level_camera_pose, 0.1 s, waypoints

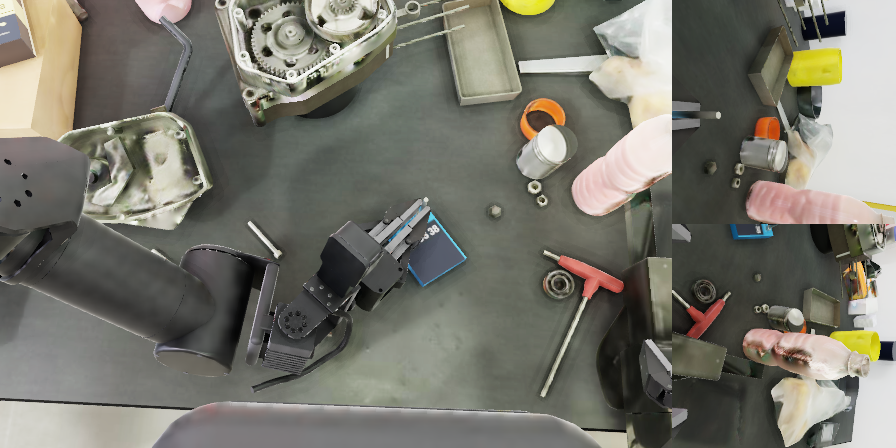R 341 635 89, -20 58 79, 97 3 23, 107. L 92 734 229, 66 27 70, 73 0 -68, 6. Camera 778, 0 96 29, 100 0 0
R585659272480558579597503523107 L523683307566527570573500432006

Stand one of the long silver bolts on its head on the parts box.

L523684307566527570573500432014
